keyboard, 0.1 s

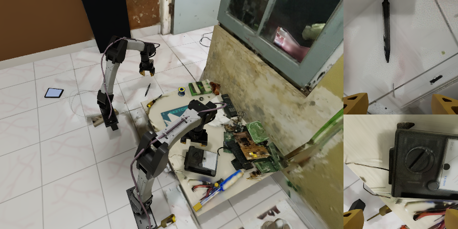R 103 773 414, -1 100 -1, 99 1 -16, 63. L -180 927 1078, 3 100 -1, 98 -3 -19, 51. Camera 938, 0 80 60, 100 0 0

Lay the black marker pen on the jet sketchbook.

L> f12 w3 x1
